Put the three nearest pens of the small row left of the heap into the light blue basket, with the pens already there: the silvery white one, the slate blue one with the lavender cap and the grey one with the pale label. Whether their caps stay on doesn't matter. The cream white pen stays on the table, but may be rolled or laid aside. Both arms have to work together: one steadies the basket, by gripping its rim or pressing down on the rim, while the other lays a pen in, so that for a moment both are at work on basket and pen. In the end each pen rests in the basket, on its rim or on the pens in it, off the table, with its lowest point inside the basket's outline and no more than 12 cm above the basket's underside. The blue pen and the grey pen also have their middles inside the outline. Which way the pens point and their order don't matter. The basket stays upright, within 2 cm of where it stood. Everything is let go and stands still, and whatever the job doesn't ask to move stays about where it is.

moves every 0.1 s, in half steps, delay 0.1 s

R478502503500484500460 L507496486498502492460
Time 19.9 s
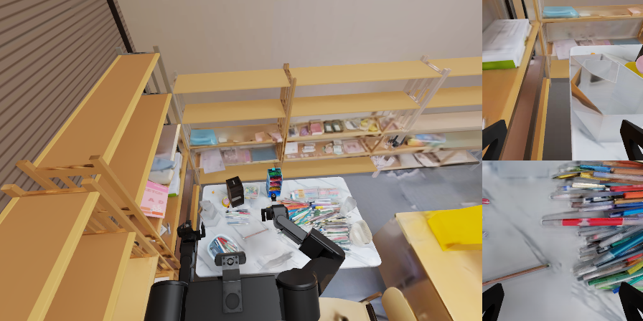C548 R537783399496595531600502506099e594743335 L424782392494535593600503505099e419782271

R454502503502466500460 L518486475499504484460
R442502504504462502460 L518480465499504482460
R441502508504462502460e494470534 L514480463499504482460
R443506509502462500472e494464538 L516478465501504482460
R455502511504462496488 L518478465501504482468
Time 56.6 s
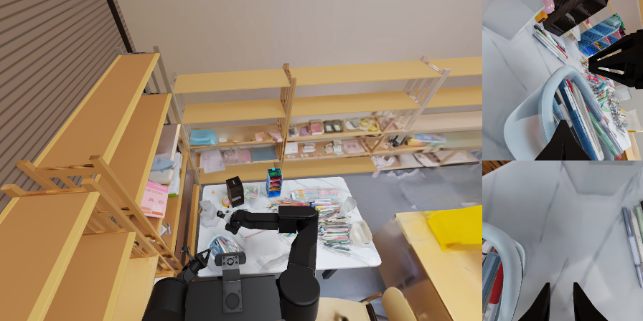C548 R475783383463592513538502593019e567718367 L451782354552532579559420493000e423773238

R528512598504492500500
R526518598504492500500
R522522592504490500500e479494509
R517528585504488500500e467498510
R512542565504490502500
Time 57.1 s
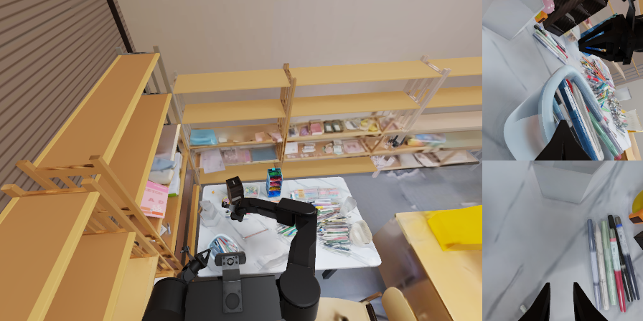C548 R479789401459591507523502597019e564715369 L451782354552532579559420493000e423773238

R513554549504492500500
R510554531502492498500
R509552517500494496500
R506542508
R504532506
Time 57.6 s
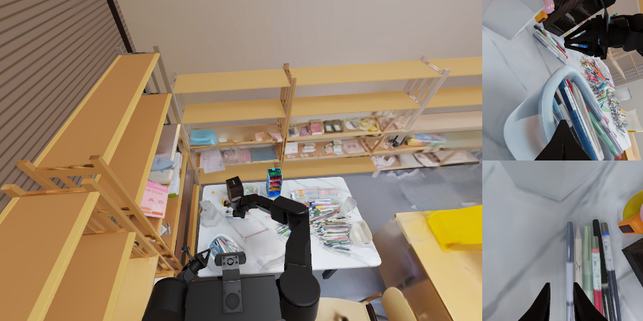C548 R480799410457590506513500599019e557718370 L451782354552532579559420493000e423773238

R502526502
R500522500
R498518500
R498518500
R498518500
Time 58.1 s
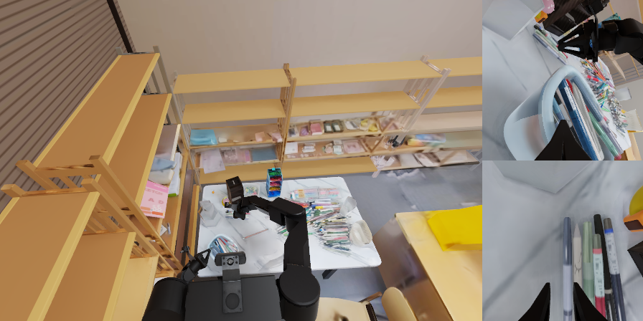C548 R480804411458590506514500599019e554720370 L451782354552532579559420493000e423773238

R500518498
R500514498
R500508498
hold
hold
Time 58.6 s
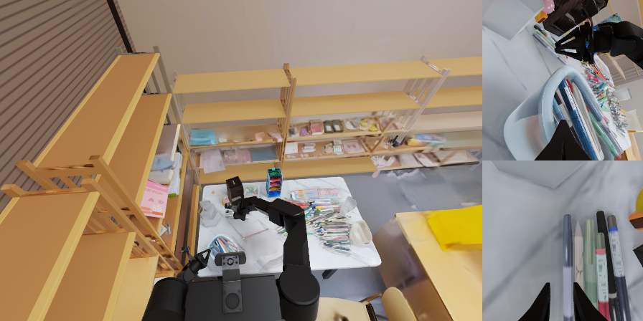C548 R481807411458590506514500599019e553721370 L451782354552532579559420493000e423773238

hold
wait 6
R500504500
R502510500
R502512500
R502512500
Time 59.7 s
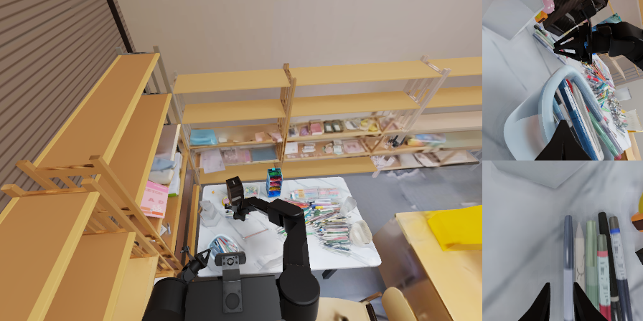C548 R480808410458590506514500599019e552722370 L451782354552532579559420493000e423773238

R502510500
R500508500
R502510500
R500510498
R500510496
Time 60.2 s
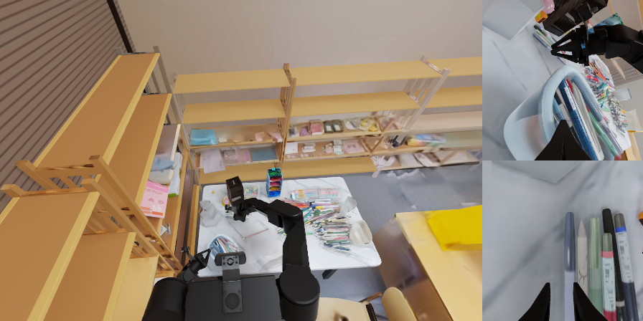C548 R480810410458590506514500599019e551723370 L451782354552532579559420493000e423773238

R500510492
R499512486
R499518486
R501524486
R501528486
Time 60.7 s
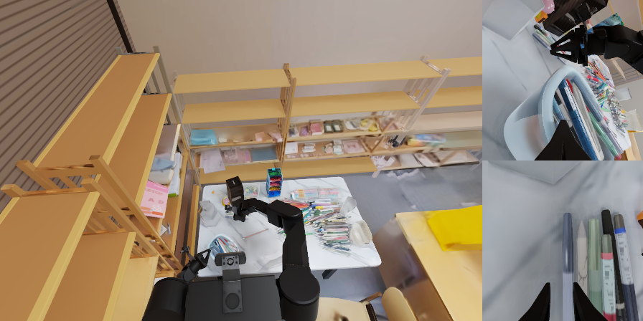C548 R480811410457590507514499599019e551723369 L451782354552532579559420493000e423773238

R502522494
R500500500500500500500
hold
hold
hold
R500500500500500500487
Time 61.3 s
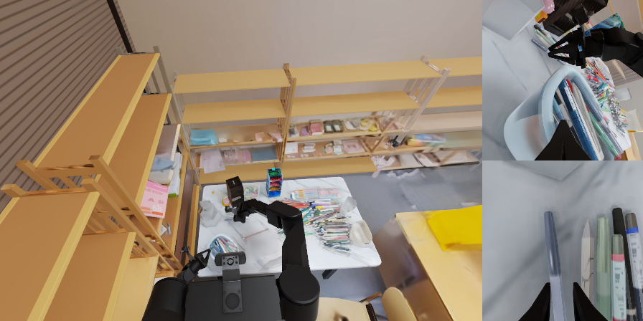C548 R480812409457590506513500599019e550724369 L451782354552532579559420493000e423773238

R498500500500500500487
R500500502
hold
R497456488498510500500
R494412474496518500500
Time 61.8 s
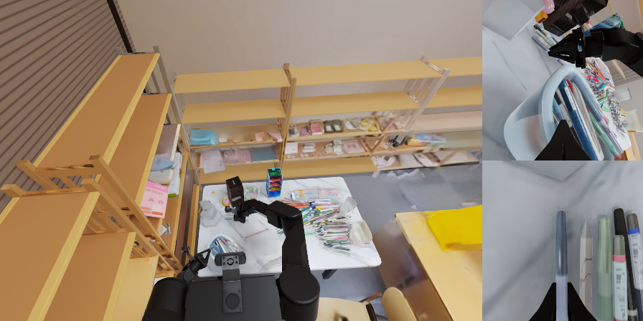C548 R480812409459591507515500599009e552724369 L451782354552532579559420493000e423773238

R483384443494514506500
R472374436496516508500
R455380417495514510500
R452392401496512508500
R458402395494514506500
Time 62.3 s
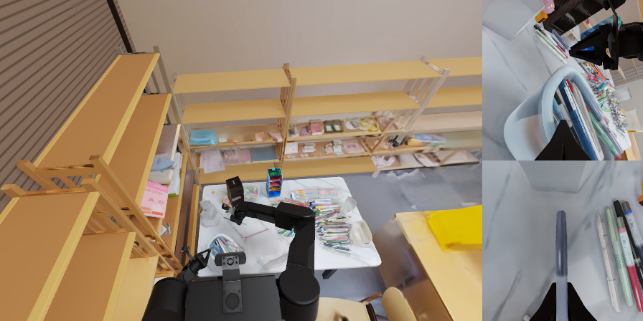C548 R478793397464593510538504593009e564721367 L451782354552532579559420493000e423773238

R461408391494516508500e515514491
R466426402494512508500e502522492
R468448406494508508500
R471460416496510504500
R470464440500500506500
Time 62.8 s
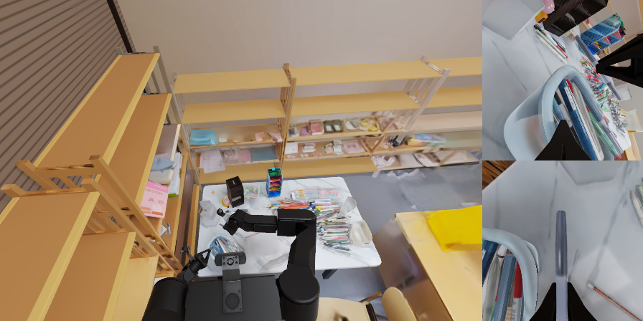C548 R474779377468594511556509582009e565724366 L451782354552532579559420493000e423773238

R468476434498498508500
R480490433496510502500
R473490416494508504500
R472488426496498504500
R483492443498498504500
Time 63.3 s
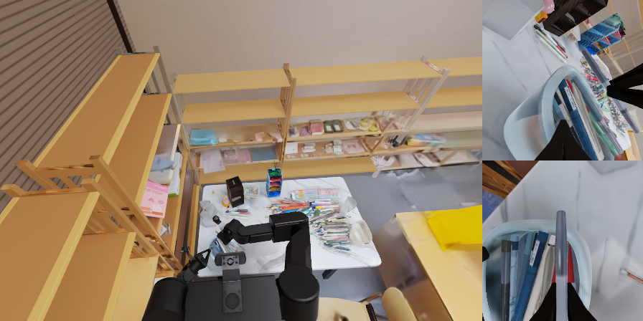C548 R468776364468594512564512576009e557729366 L451782354552532579559420493000e423773238

R489496457498504502500
R487498449496500502500e470500506
R485496455498498502500e469496508
R492492463498498500500
R491488477
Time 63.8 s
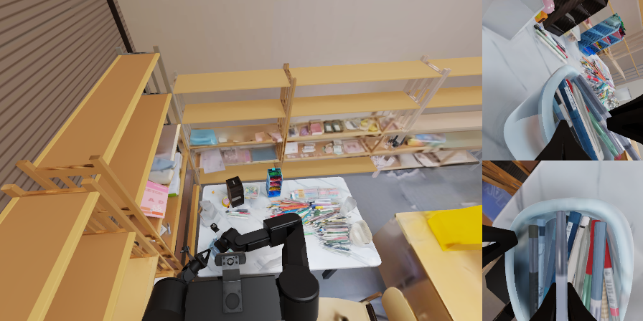C548 R466777354469594511568514572009e551731366 L451782354552532579559420493000e423773238

R491488479502498504500
R493490480
R493490476500498502500
R494494474e482494505
R493492480
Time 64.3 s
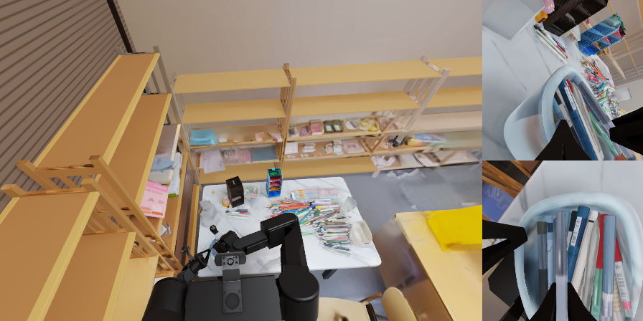C548 R465777352469594513571513570009e547732367 L451782354552532579559420493000e423773238

R497492486
R498488496
R498488496
R498488496
R498488496
R498490496
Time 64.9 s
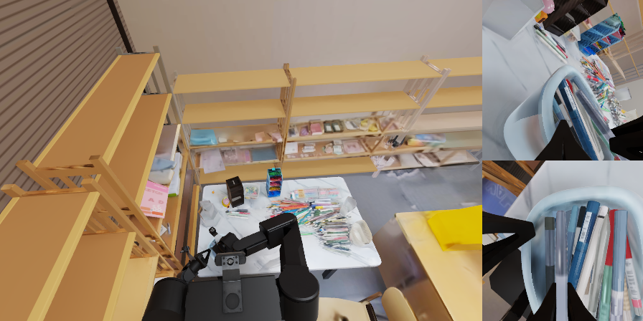C548 R464777350469594512570514570009e546732367 L451782354552532579559420493000e423773238

R500494498
hold
hold
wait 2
R500506502
R500512502
